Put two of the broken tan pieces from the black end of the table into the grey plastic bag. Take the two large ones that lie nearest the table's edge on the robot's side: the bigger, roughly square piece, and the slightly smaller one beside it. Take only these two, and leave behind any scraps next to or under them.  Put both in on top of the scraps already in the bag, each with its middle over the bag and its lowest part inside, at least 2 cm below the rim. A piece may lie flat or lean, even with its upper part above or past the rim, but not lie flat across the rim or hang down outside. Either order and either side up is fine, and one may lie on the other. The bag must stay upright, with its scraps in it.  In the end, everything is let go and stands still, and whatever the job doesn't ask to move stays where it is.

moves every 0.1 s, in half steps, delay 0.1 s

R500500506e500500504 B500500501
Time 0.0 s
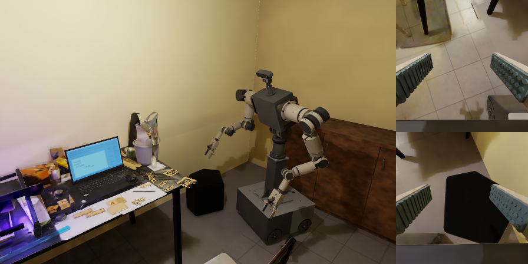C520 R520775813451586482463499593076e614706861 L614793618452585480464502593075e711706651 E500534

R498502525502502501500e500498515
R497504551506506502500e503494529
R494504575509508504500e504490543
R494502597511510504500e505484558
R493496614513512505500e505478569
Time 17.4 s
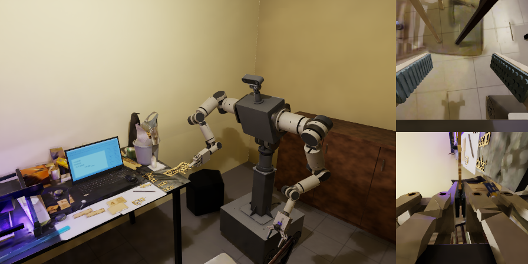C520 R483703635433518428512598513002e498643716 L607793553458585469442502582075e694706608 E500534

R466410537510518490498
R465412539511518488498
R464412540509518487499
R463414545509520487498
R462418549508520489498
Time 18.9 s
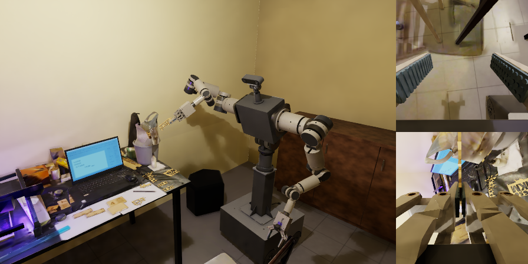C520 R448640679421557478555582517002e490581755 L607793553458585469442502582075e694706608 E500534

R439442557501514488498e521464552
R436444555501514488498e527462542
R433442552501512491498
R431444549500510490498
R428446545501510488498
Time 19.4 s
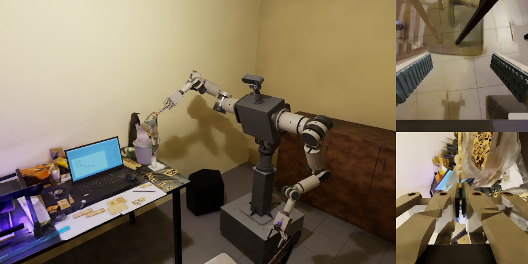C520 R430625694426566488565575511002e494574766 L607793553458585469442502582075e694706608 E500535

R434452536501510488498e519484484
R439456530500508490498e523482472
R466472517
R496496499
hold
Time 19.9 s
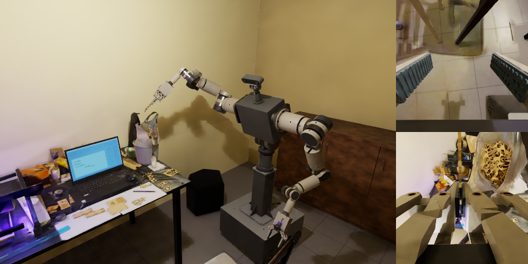C520 R415615702431572494572570507002e495573763 L607793553458585469442502582075e694706608 E500535

hold
hold
R484552501503498490498e484516491
R455664507506496465498e453556473
R443732518505496452498e435586461
R459682520502500467498e451572469
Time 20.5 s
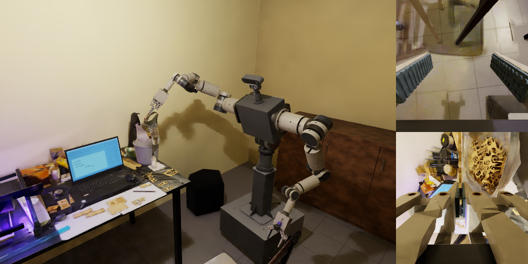C520 R409639703445583494583556510002e490579760 L606793553458585469442502582075e694706608 E500535

R485574511501502488498e481530489
R498512503
hold
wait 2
R500512497
R500524497
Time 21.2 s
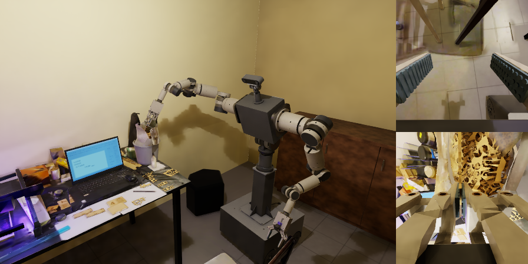C520 R406655705453588494588547510002e485587757 L607793553458585469442502582075e694706608 E500535

R500520500
R500508500502500501516e509492491
R500500500502500501518e510490490
R499496502500500500512
hold
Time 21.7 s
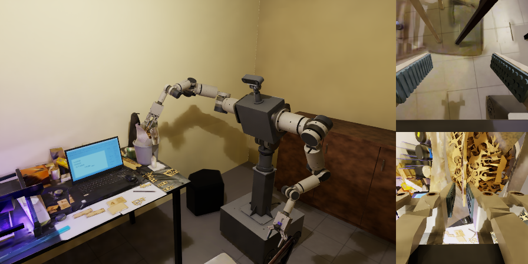C520 R406658704453588495587547511016e485587756 L607793553458585469442502582075e694706608 E500535

hold
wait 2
R504490501
R512478501
R518464498
R524456498500498503500
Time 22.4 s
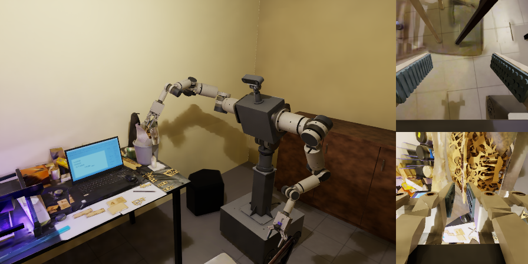C520 R407655705453588495588547510017e487584757 L607793553458585469442502582075e694706608 E500535

R537446490498494513540e540446524
R548436481496492522540e551434535
R551432480497490525540
R556434474495488528528
R557436472493488530515
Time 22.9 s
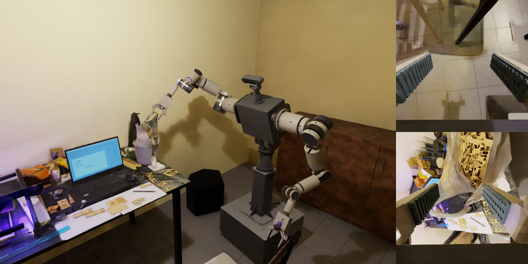C520 R420639699440579488577562515065e498571764 L607793552458585469442502582075e694706608 E500535

R557438472495488528506
R553442474496490526500
R549446476494490525500
R525472489495494514500
R503494500
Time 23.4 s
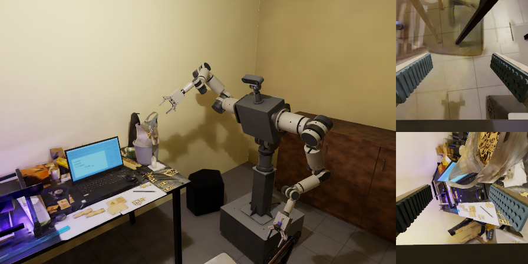C520 R434624692424561477558579518075e513561770 L607793552458585469442502582075e694706608 E500535

hold
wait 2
R501512498503498500500e495504496
R503542492507496497500e478512489
R508576486510494497500e461524479
R515606479512492494500e445536473
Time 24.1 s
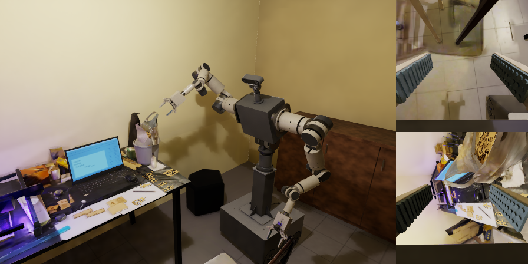C520 R434630691425562477558579522075e510563768 L607793552458585469442502582075e694706608 E500535

R526628474511488491500e436548469
R541640470510484490500e433558469
R557640469507482487500e433564469
R569630469502482487500e438568473
R573614471499484484500e446568476
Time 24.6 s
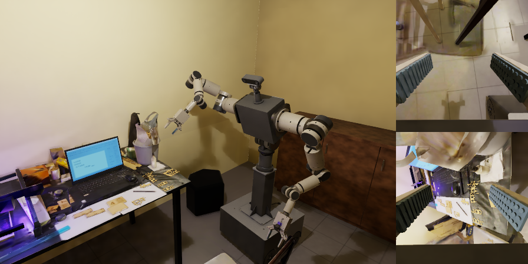C520 R445665683434570472560571536075e493577761 L607793553458585469442502582075e694706608 E500534

R570594474496486485500e457560481
R559568483497490488500e471546486
R536538491499494492500e483528493
R512512497e494510495
hold
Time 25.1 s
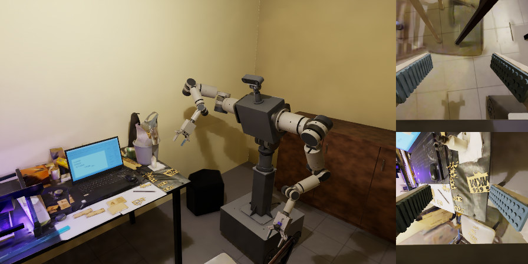C520 R460684678445575464563566541075e484590756 L607793553458585469442502582075e694706608 E500534

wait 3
R491506491499500502500e496510492
R471522469494500505500e488532476
R449546444490500510500e479560460
R437568430491498513500e476586448
R439586427489496515500e477604446
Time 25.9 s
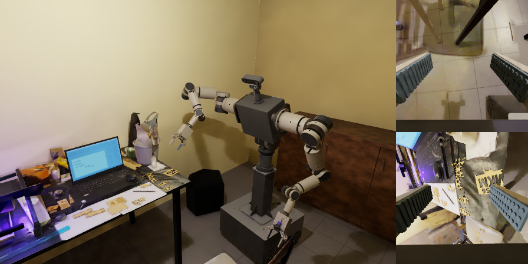C520 R451691668440569460559572537075e481600751 L606793553458585469442502582075e693706608 E500534

R449600431489494515500e483616451
R465606443493490513500e493614458
R483600456495490511500e501604468
R495582472497492508500e505584476
R502550487499494504500e505548489
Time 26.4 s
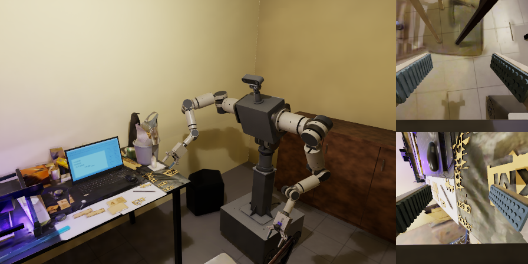C520 R440716652435557450546582535075e478627740 L607793552458585469442502582075e694706608 E500534

R501518496e504518495
R500504500
hold
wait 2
R500504500
R500506500
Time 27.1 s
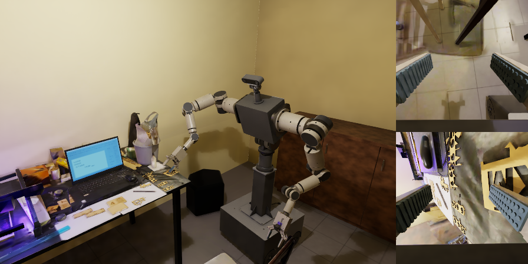C520 R440720651436556448544583535075e479632738 L607793552458585469442502582075e694706608 E500534

R500504500
R500504500
R501506498
R503506500
R502506501
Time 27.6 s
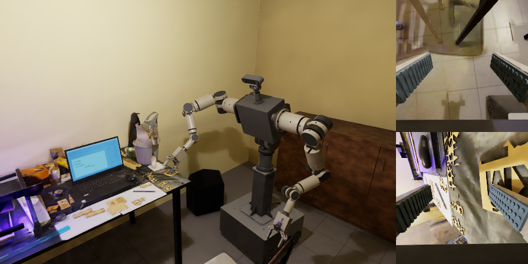C520 R440721651436556448544583535075e479633738 L607793552458585469442502582075e694706608 E500534

R500506500
R500504500
R500504500
R500500500
hold
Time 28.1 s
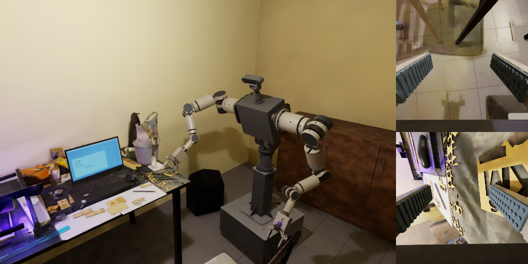C520 R440722650435556448544583535075e479634738 L607793552458585469442502582075e694706608 E500534

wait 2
R502502501
R503504502
R510502510
R518502516
R522502518
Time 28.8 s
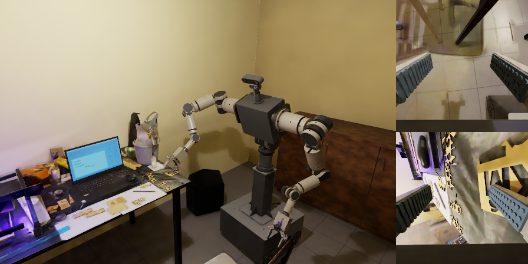C520 R442722652435556448544583535075e479634738 L607793552458585469442502582075e694706608 E500534

R522502518
R519502514
R510494507
R503484502
R524470522493496510462
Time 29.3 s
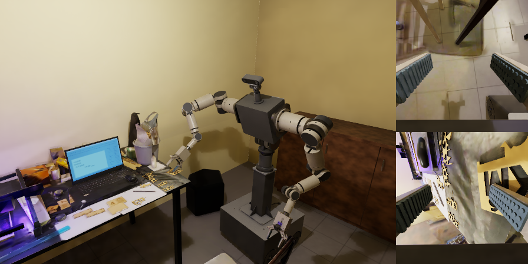C520 R447721655436556448544583535075e478633740 L607793552458585469442502582075e694706608 E500534

R543460543484492518462
R548462550484490518471
R550462551485490517490
R548462550484490515500
R549462548483490517500
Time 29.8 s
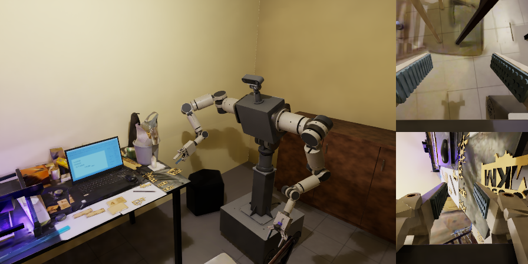C520 R458709666433537436527593525037e476635746 L607793552458585469442502582075e694706608 E500534

R551462549483492517500
R551462549484492515500
R527484527493494507500
R505502506
hold
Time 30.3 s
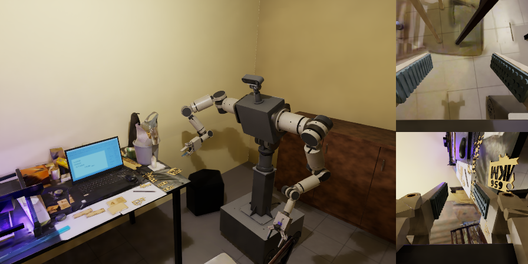C520 R469701676434520428514598515037e476643748 L607793552458585469442502582075e694706608 E500534

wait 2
R497506500e502508497
R493524500498500503500e506520495
R489544502498500506500e513538489
R489558505497498508500e515550489
R490566503494496508500e521560488
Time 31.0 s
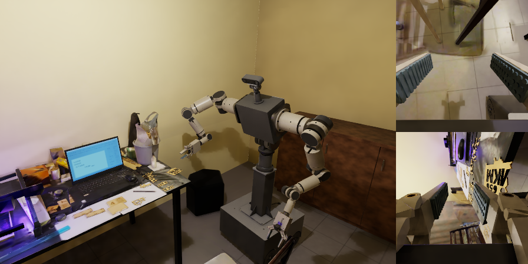C520 R467707677433516427510599513037e478648747 L607793552458585469442502582075e694706608 E500534

R494570501493496507500e525564489
R500566500490494507500e530568492
R506560499490492507500e532564493
R512552497491490506500e531556495
R514540495492490504500e528546498
